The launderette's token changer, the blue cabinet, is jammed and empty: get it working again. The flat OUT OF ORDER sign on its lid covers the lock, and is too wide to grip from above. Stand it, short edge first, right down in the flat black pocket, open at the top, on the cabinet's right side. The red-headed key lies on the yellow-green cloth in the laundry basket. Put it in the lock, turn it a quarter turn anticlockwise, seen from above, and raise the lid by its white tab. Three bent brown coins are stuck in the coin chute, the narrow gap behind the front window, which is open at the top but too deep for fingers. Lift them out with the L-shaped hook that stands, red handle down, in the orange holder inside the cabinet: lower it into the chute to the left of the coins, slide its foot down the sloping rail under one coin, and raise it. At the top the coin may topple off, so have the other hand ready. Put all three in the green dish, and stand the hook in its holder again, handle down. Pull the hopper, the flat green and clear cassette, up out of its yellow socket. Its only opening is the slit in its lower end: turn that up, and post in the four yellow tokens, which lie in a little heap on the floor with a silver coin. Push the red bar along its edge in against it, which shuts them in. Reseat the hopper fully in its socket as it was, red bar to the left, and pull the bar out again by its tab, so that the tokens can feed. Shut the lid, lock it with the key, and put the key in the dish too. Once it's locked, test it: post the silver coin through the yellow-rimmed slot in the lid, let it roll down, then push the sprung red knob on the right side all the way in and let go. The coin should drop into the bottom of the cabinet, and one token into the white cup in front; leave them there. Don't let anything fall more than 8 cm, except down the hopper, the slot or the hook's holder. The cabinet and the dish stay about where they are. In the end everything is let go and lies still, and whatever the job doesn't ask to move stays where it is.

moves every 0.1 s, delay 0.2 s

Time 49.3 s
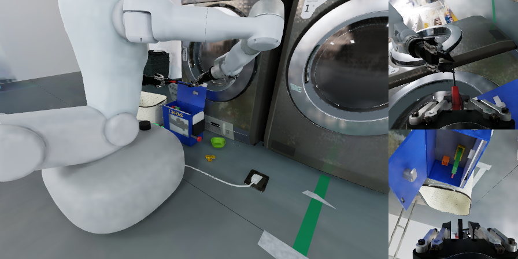C529 R493580515432548556450526417027e549504392 L472576528598501481504596526012e335510547

R517508481490508509500
R511526484487510511500 L497500503501501505490
R503539489486511512500 L493501506502501511490
R492540498491507508500 L486499514504502520490
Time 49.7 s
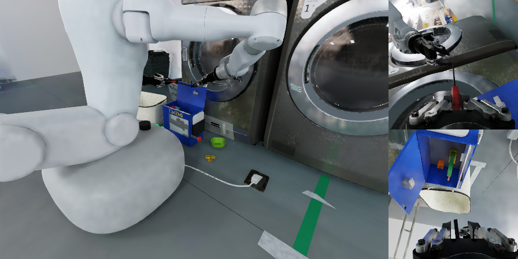C529 R499582509433547557441511420027e549504388 L471577528598504480501596526012e332508546

R487536505496502503500 L483499515505504528490
R483532509 L487494518508504529490
R483532510 L490494516509504529490
R483533510 L492497512514502528490
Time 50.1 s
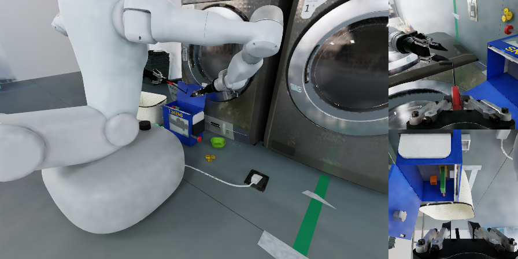C529 R495596510433547557435501424027e549510393 L465580535588542478466588533012e324500540

R483532510 L495498510519501526490
R487526508e498518515 L497504500521502525490
R490519506e498515510 L500507498522503525490
R496508504 L502510494521502524490e557502536
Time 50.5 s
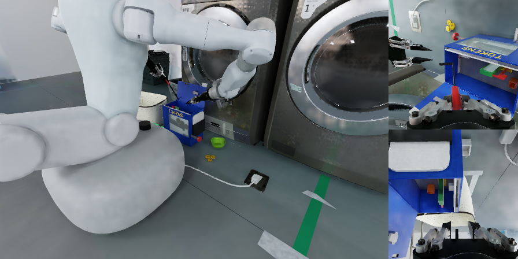C529 R489608514433547557436500423027e549515401 L460583541561579493434556551012e328498543

R499502502 L505509494521502523490e572505537
L505511490516502520490
L506509492514502516490
L504508497509501511490
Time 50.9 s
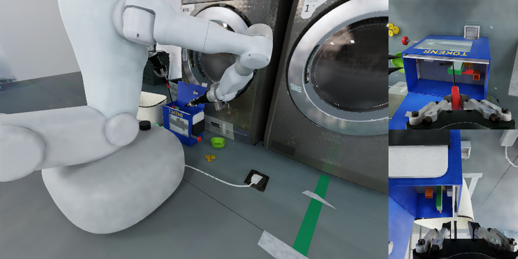C529 R488610515433547557435500424027e548518403 L461587539531594517423514562012e351498555

L503506498505500507490
L500503503503499503490
Le504494501
Le500495500
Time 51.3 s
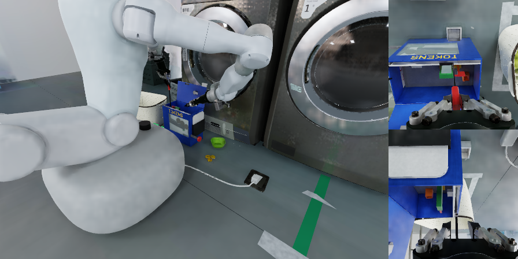C529 R488610515433547557436500424027e548518403 L462590538520594526423499563012e367497560

hold
hold
hold
L501502499501500501490
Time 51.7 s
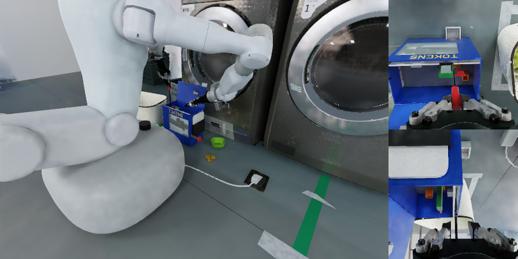C529 R488611515433547557436500424027e548518403 L462590539520594526423499563012e369496560

L502503497502499502490
L503505497503499503490
L502506498502500503490e522486501
L501505499e516482500
L502504502502500501490
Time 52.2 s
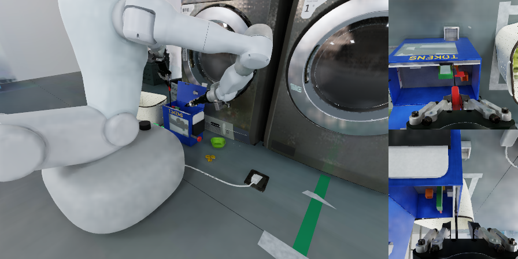C529 R488611515433547557436500424027e548518403 L462592537517594529422495563012e374495561

L501506500
L501506500502500501490
L500507500e514487499
L501507500501500501490e515484498
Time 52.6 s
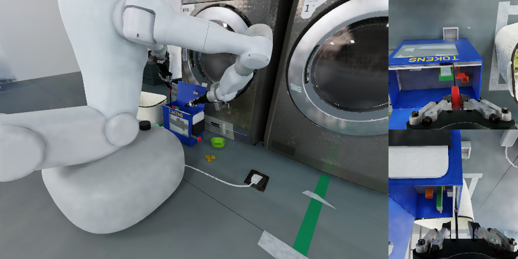C529 R488611515433547557436500424027e548518403 L463593537516594531422493563012e379491561

L500505501
L500503501
hold
hold
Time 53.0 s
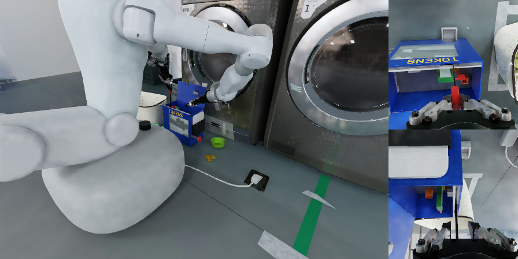C529 R488611515433547557436500424027e548518403 L463595537515594532423491563012e384489561

hold
L503510498502500503490
L507519494503500504490
L509526493504500505490
L508529494504500506490e547503492
L506526495503500504490e540499491
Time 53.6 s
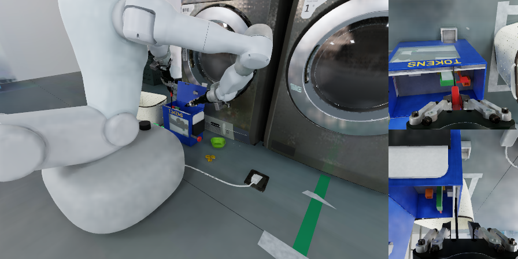C529 R488611515433547557436500424027e548518403 L466602535510593535423485562012e393491560

L502521499503500503490
L501519499502500502490
L503519497501500502490
L506513495e522498492
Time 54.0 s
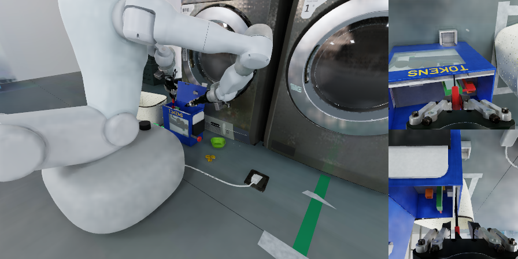C529 R488611515433547557436500424027e548518403 L468611533506592538424480562012e407492557

L508507493e523492491
L509504492
L509504492
L509504492
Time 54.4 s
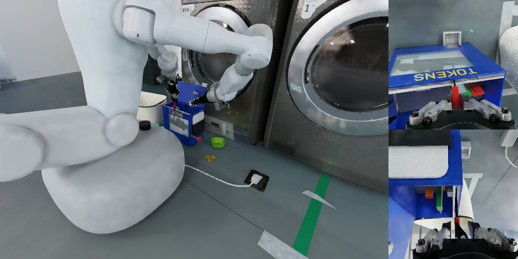C529 R488611515433547557436500424027e548518403 L471615531505592539424478561012e414493554

L508504492
L504503495e509499495
L501502498e506498497
hold
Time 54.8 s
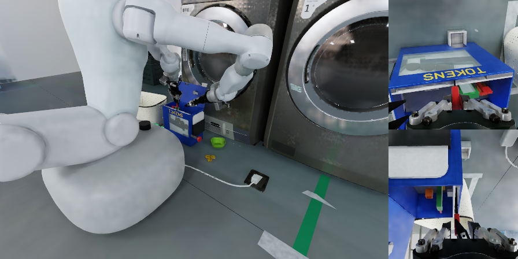C529 R488611515433547557436500424027e548518403 L475616528506592539424479561011e418494553

hold
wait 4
L495500503497500497490
L492499506495500494490
L486497510491500490490
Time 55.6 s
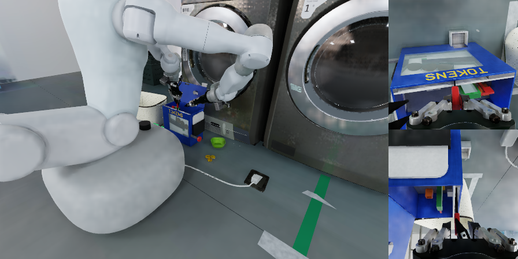C529 R488611515433547557436500424027e548518403 L474616528507592538424481562011e414492554

L483497512489500487490
L484492511490499489490
L487488509492500492490
R497504503 L494482504496500495490
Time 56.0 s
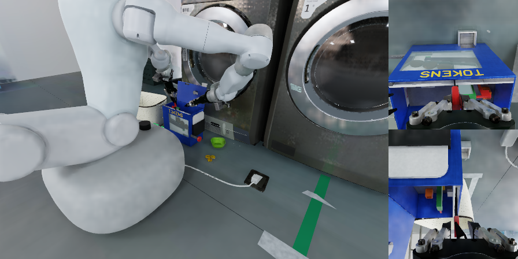C529 R488611515433547557436500424027e548519403 L469614533522594525422502562011e395490559

R495509505 L495479503
R492513507 L502477497499501499490
R492515509 L505478495e491494500
R493513507 L508479493
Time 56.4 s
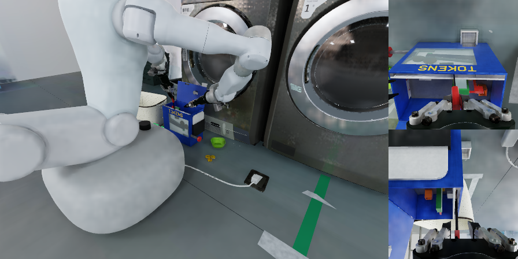C529 R486613517433547557436500424027e548520405 L468607534526594521422507563011e384487560

R495510506 L510480491
R498505503 L509483492
R499502501 L508486493
L504492496
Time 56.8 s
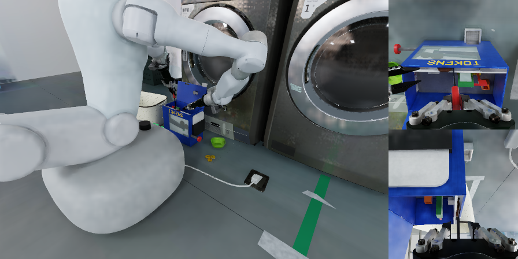C529 R484617519432547557436500423027e547523409 L471599531526594521422508562012e384484560

L502497498
hold
hold
hold
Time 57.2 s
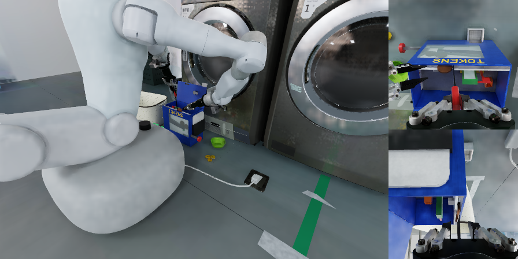C529 R484617519433547557436500423027e547524410 L472598530527594521422508563012e385483560

R496503503
R491506507
R486509510
R484511512
R487509510
R491505508
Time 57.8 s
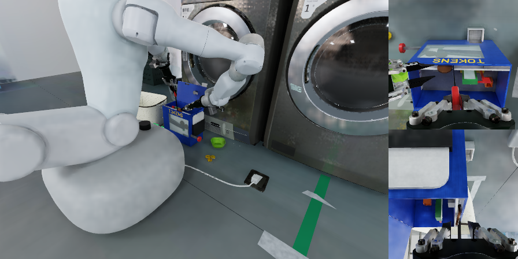C529 R480621523433547557435500424027e546526413 L472598530527594521422508563012e385483560

R497502505
R499500502
hold
hold
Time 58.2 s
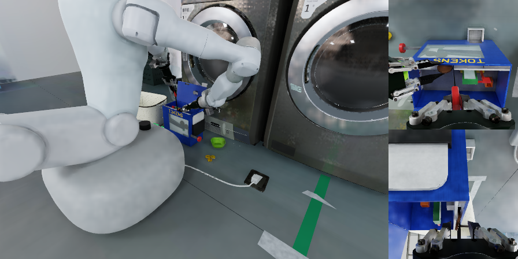C529 R477622524433547557436500423027e545527416 L472598530527594521423508563012e385483560

R501500501501500500472
R501500501501500500472
R501500500500500500483
hold
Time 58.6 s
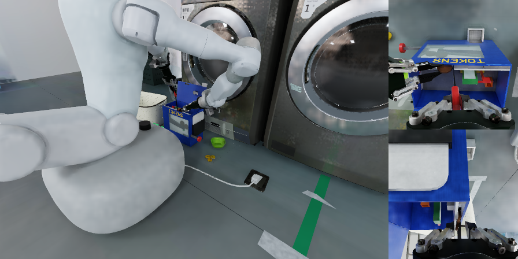C529 R477622524432547557436500423005e545528416 L472598530527594521423508563012e385483560

hold
hold
R502488499
R504477497
R520474486499501498496
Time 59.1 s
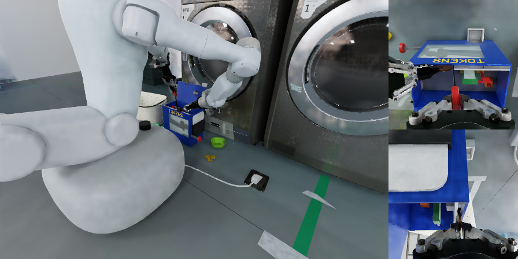C529 R477622524432548556436500423005e546526414 L472598530527594521423508563012e385483560

R535478475497501496496
R546493463495500494497
R551505458494500493497
R555519462494502487497 L502505499503500503490
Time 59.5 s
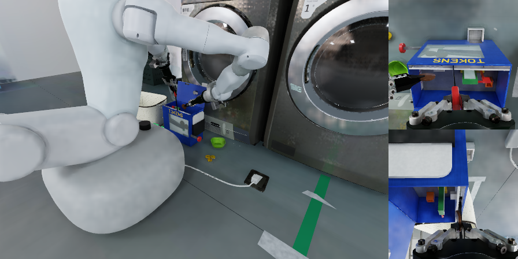C529 R490613516435553555436501423004e548518405 L472598530527594521423508563012e386483560

R557528469495504482497 L503510498506500506490
R547537482496505478497 L505520496510500511490
R539545492497505475497 L506528496513499515490
R529546499498505475497 L507527495509500511490
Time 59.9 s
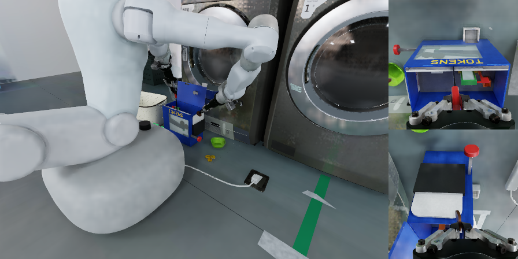C529 R514624505456571554433514427004e549513397 L472601529518594529422495563012e397485558

R525547502498505475497 L504524499505499506490
R522549502498504475497 L500521501503499504490
R522549504498504474497 L502520499
R521555507498504477497 L502517499501499502490
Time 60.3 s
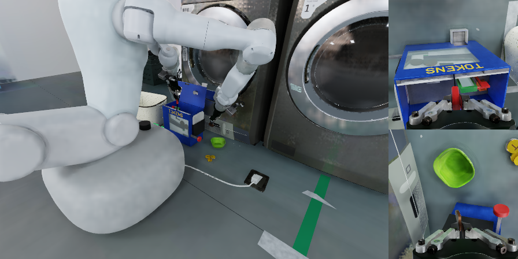C529 R529643507492583556437539433004e548518403 L475611527507592538424481562012e416489553

R518559511498503481497 L504515497e516507493
R511557514498501490497e483534548 L506509495e514504493
R505552518499500497497e481529545 L507506494
R505536514 L508504493
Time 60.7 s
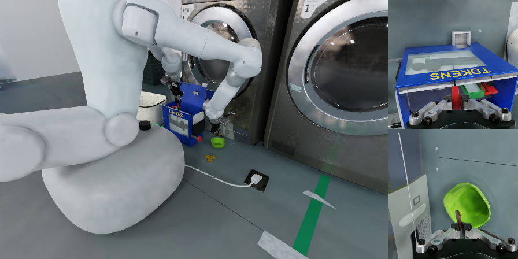C529 R538665511517583554445553436004e544530416 L477616526506592539424479562012e422493551

R502525506 L509504492
R501511502 L508504493
R500505500 L507504494
R498502499e500497507 L504503497
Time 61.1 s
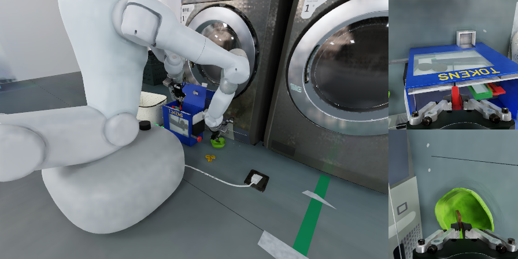C529 R540675515518582554446554435004e539537426 L480617523505592539424479562012e425494549

R497502499e500497507 L501502499
R497501499
R497502499
R498501499
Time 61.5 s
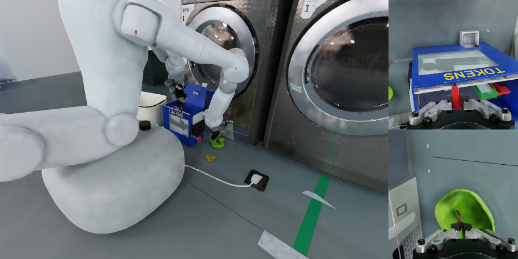C529 R540675515518582554446554435004e539536427 L481617522505592539424479562012e427495548

hold
hold
hold
hold
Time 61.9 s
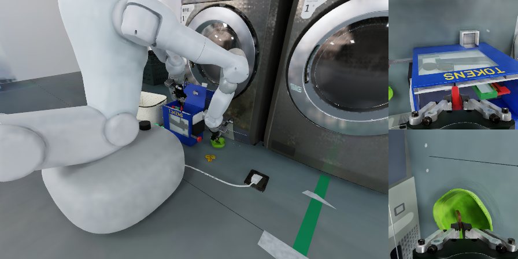C529 R539676515518583553446554435004e539537427 L481617522505592539424479561012e427495548

hold
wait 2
R500500500500500500525
R500500500500500500525
R500500500500500500519
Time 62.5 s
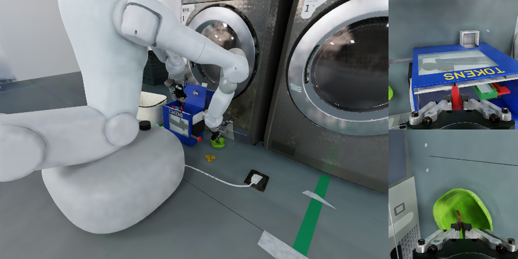C529 R539675515518583554446554435008e539536428 L481617522505592539424479561012e427495548

R500500500500500500505
hold
hold
hold
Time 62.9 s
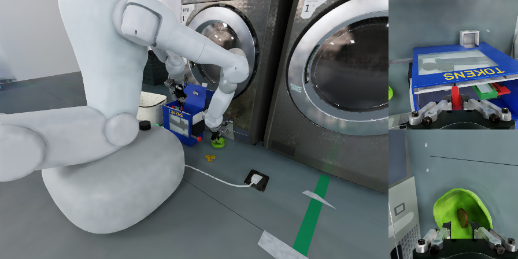C529 R539675515518583554446554435027e540535426 L481617522505592539424479561012e424494549

R499489496 L496500503498500497490
R497477491 L492498507495500493490
R494458484500499502500 L486497511491500489490
R488445478500499505500 L483497514489500487490
R480442480501497515500 L484492512490500489490
R471447483501495524500e514454464 L487487510493500492490e448496514
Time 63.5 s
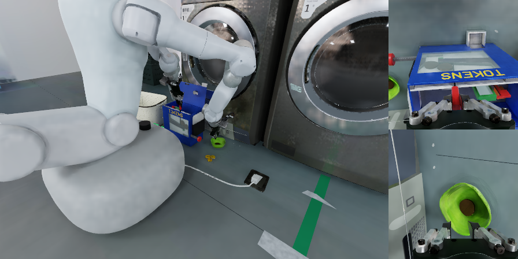C529 R537660510515583554445553435027e545525420 L478617525519594527422498563011e411493555

R474449486500495526500e509462467 L495481505497500495490
R474452487500494525500 L498478501
R475453489501495526500 L501475500499500499490
R476452492502496526500 L498476502
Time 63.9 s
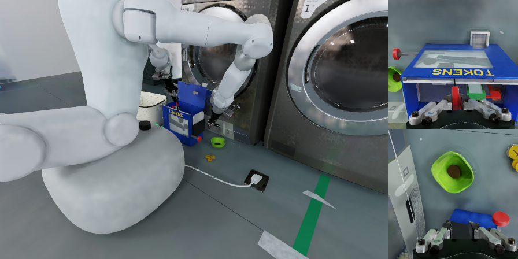C529 R522639505478582553436529429027e550510407 L474611528526594522422507562011e394490560

R473454498502496525500 L496476504
R467458504503495525500 L496476504e480492501
R457473520505496520500 L496480504e481495501
R452490531506498514500 L497484503
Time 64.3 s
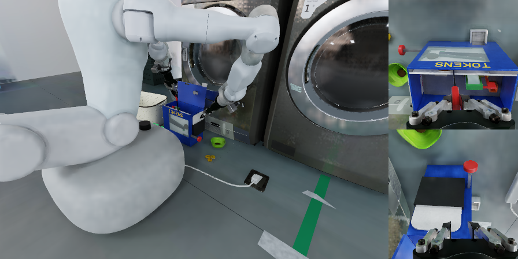C529 R507619503444564552435505424027e550508402 L473601529526594521422507562012e389486560

R449499533506498510500 L498491502
R457502531505499507500 L499496502
R471502522503500504500e495521515
R482502514502500502500e496516507
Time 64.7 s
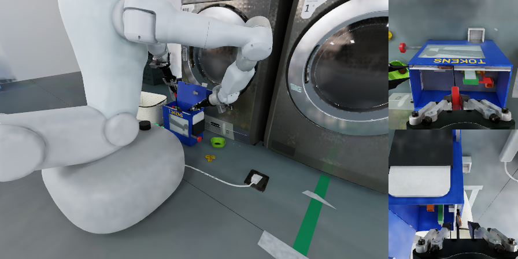C529 R488617515434550556436500423027e549514409 L472598530526594521422508562012e385484560

R495500508
R499500503
R502501501
R502501501
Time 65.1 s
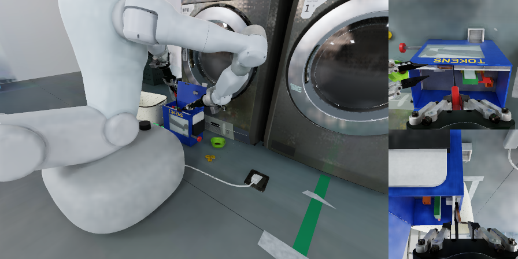C529 R483617519433548557436500423027e548519413 L472597530526594521422508562012e385484560

hold
hold
hold
hold
hold
